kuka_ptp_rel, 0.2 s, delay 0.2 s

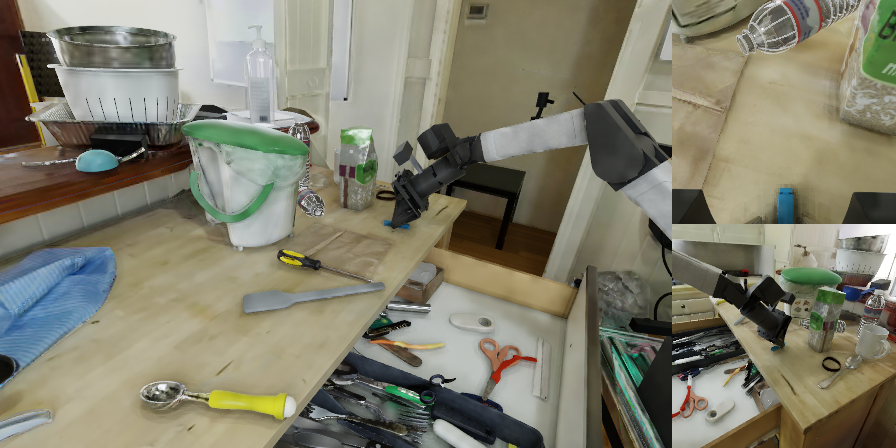R joints -34 145 121 -23 -25 -24, 539 -302 15, 75 -1 -67, -1 -100 0, 32. Camera 473 536 412, 22 -87 -44, -96 -27 4

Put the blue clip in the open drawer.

PTP_REL {A1 0.12, A2 0.23, A3 0.08, A4 0.03, A5 0.06, A6 0.04}
GRIP(0.0)
